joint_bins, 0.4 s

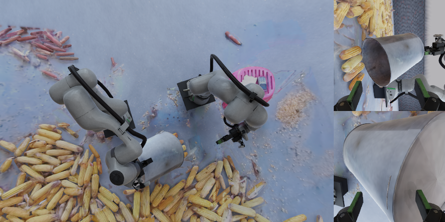R joints 17 -36 -8 -151 13 117 -1, 344 -215 413, -3 27 -96, 13 -95 -27, 86. L joints 2 31 31 -140 -74 78 86, 382 291 237, 17 -98 -11, -3 -12 99, 86. Camera 307 -56 1672, -18 6 -98, 32 95 0

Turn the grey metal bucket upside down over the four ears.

129 129 133 129 127 127 133 255 134 127 136 148 143 130 117 255
